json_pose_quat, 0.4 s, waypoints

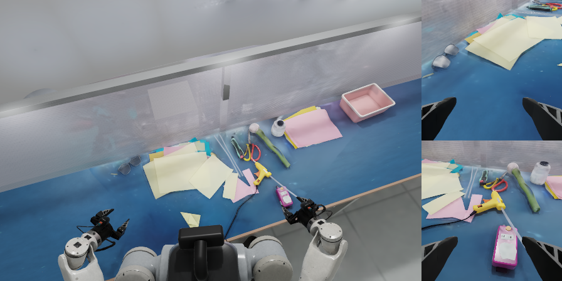R 260 -406 147, 77 30 -56, 38 -92 3, 82. L 267 376 140, 69 -39 -61, -57 -81 -12, 82. Camera -88 -21 1306, 53 -3 -85, -8 -100 -1
{"right": {"position": [0.260, -0.406, 0.147], "rotation": [0.077, -0.865, -0.178, -0.462], "gripper": 0.082}, "left": {"position": [0.267, 0.376, 0.140], "rotation": [0.080, 0.849, -0.294, 0.432], "gripper": 0.082}}

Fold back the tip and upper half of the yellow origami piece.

{"left": {"position": [0.276, 0.310, 0.131], "rotation": [0.071, 0.773, -0.513, 0.366]}}
